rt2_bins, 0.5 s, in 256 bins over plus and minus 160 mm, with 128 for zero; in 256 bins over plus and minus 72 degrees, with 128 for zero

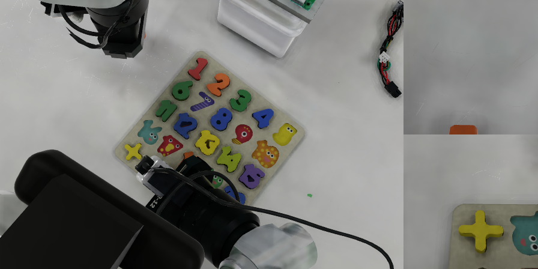R 177 57 20, 10 82 -57, 99 -12 1, 0. L 348 215 54, 0 -1 -100, 89 45 0, 42. Camera 148 -45 826, 15 10 -98, 54 -84 0

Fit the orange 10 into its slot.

0 128 128 128 128 128 128 255 125 107 158 125 128 114 163
